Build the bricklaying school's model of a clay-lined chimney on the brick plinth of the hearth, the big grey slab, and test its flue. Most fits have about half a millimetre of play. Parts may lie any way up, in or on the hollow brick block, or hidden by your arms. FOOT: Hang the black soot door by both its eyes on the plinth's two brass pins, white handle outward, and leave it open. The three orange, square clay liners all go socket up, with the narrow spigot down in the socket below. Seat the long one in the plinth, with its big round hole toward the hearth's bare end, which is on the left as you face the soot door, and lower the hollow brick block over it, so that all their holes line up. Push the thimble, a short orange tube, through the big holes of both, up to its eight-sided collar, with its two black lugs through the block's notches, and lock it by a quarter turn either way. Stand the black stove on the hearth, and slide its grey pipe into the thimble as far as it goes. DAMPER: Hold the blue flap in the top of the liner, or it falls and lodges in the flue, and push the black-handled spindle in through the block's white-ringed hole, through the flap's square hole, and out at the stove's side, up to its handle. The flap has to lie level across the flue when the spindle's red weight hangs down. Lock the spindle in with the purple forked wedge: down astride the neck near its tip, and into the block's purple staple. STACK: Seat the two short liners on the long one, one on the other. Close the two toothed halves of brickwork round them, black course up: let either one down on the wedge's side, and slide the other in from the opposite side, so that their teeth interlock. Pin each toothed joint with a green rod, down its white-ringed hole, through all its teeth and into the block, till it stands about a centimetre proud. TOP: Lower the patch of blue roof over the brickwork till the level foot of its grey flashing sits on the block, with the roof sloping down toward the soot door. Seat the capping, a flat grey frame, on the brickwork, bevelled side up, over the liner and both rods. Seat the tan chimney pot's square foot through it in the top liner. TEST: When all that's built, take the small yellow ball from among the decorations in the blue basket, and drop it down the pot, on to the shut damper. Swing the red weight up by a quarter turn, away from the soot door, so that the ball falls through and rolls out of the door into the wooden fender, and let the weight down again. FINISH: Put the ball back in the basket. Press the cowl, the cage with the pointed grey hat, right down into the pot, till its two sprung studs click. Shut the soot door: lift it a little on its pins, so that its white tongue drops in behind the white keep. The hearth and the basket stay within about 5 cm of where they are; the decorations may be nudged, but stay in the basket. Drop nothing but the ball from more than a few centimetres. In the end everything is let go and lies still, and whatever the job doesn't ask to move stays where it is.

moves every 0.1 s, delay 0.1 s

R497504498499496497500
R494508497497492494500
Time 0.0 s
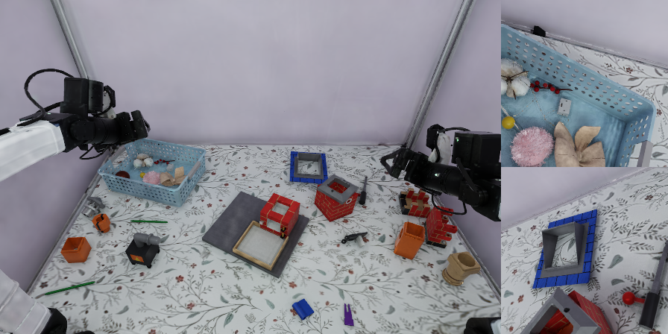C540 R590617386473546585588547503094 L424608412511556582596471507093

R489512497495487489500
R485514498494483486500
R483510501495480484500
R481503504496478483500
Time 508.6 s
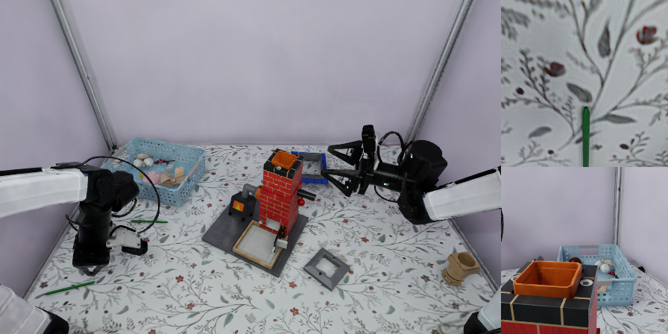C540 R544609381406492534535497594091 L408653340468595493525501403045

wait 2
L501500502
L501500502
L501500502
L501500502
L501500502
L501500502
L501504508504501499500
L501509513506502498500
L497518513506502498500
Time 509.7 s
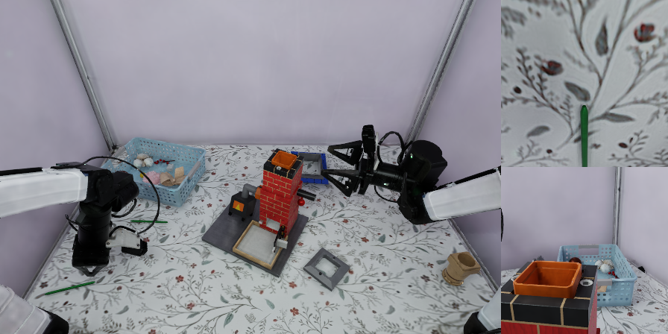C540 R544609381406492534535497594091 L408653341469595493525501403045

L492526509505501498500
L489530505503501499500
L490529505503500499500
L493523506504501499500
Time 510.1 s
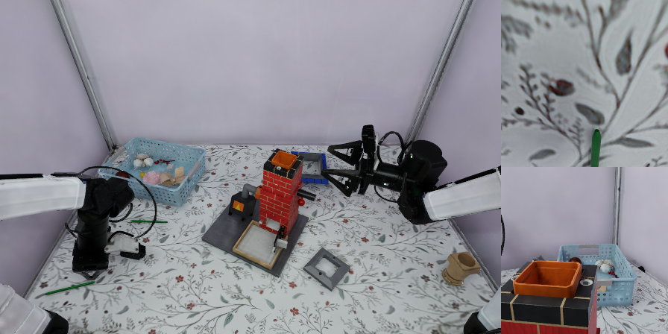C540 R544609381406493534535497594091 L405660341470595495525503403045

L495518505503501500500
L496515503
L496514500501500500500
L495513498
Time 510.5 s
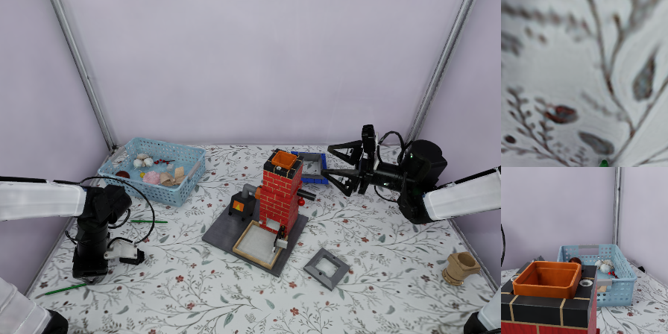C540 R544609382406493534535497594091 L403666341470595496525503403045

L496510499500500500500
L497509498499500501500
L497508496
L497508493498500501500
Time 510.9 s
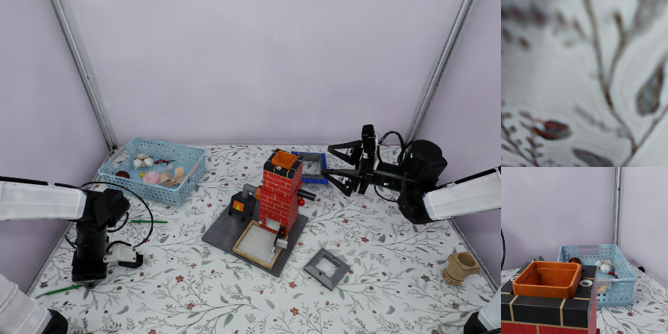C540 R544609382406492534535497594091 L402668340470595494526502403045

L497506494
L498504498
L499503499
L499503499
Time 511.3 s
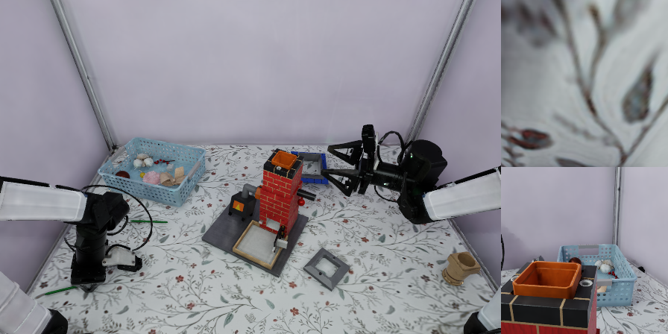C540 R544609382406492534535497594091 L401669339470595493526501403045

L499503499
L499503499
L499502499
hold
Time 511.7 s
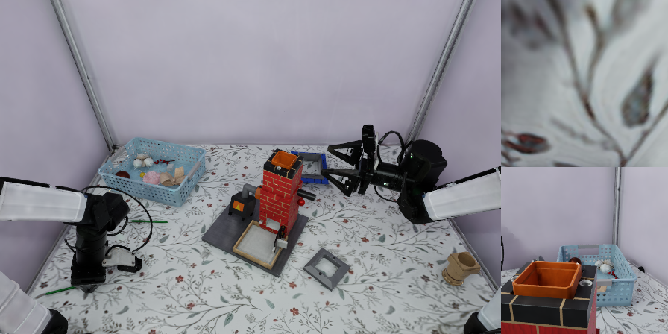C540 R544609382406492534535497594091 L401670339470595493526501403045

hold
L500501500500500500460
L500501500500500500460
L500501500500500500472
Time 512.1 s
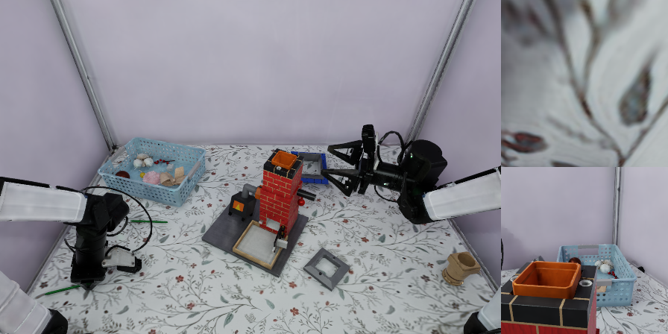C540 R544609382406492534535497594091 L401670339469595492526501403016

L501501501500499499495
L501501500500499499495
L501501501500499499495
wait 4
L500497496498500500495
L499494491496500500495
L501488495497499500495
L502481499499499499495
L507475513506499497495
L512471529514498495495
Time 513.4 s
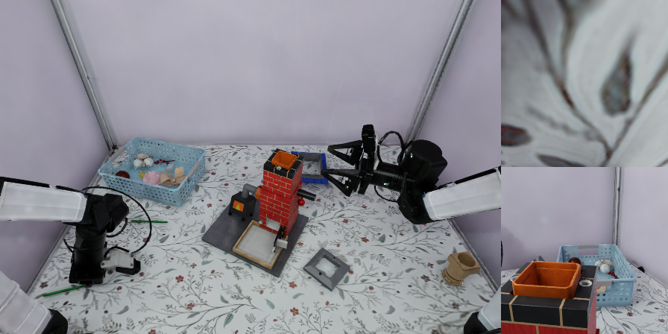C540 R544609382406492534535497594091 L401669338468594491526499403005

L512474528514498495495
L515476532515498494495
L518477536516498492495
L520476540518497492495
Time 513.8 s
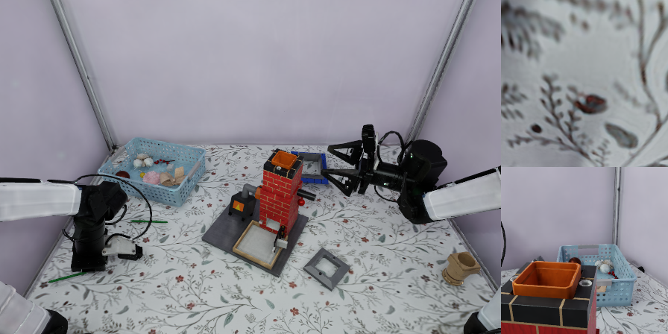C540 R544609382406492534535497594091 L402664345471596500526508404005

L523472545520497490495
L526470546521497489495
L528468546521497489495
L534461551524497486495
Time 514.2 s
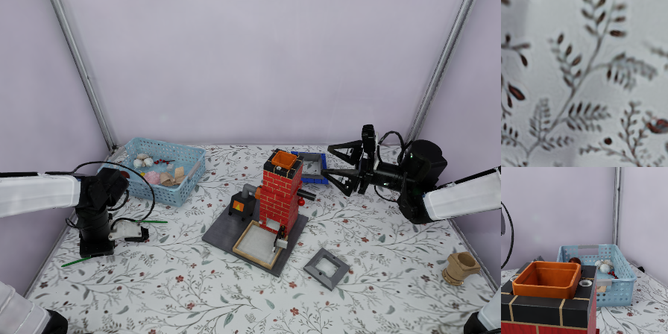C540 R544609382406492534535497594091 L407660355477597513529519406005

L540455556526497484495
L546448559527498481495
L537456545521498484495
L539454544520499483495
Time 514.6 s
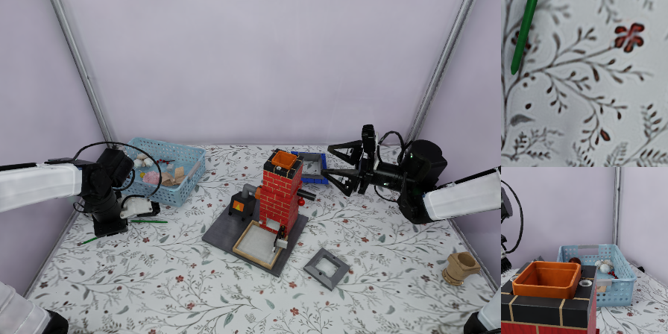C540 R544609382406492534535497594091 L415652368487594531533533412005

L543451541519499481495
L552443547521500478495
L544453538518500482495
L546453535516501481495
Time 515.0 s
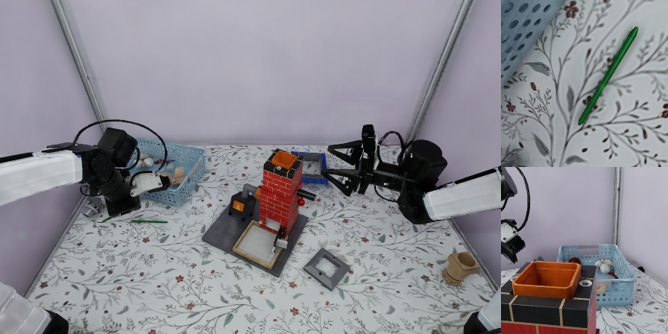C540 R544609382406492534535497594091 L425641379500589545538542418005

L548451532515501479495
L558440536516502476495
L548447529515502479495
L549445527514503479495
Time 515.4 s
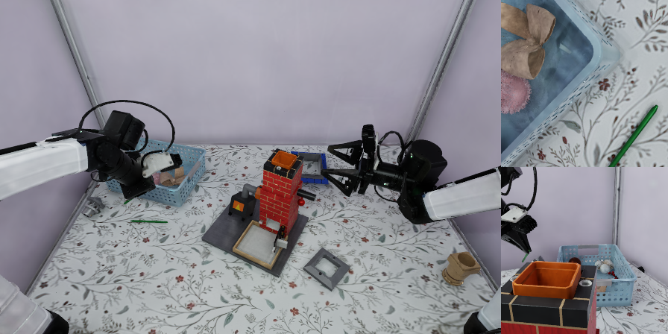C540 R544609382406492534535497594091 L436632388513583554543545422005

L552444523512504477495
L561434525513505474495
L552442519512504478495
L553441514511505477495
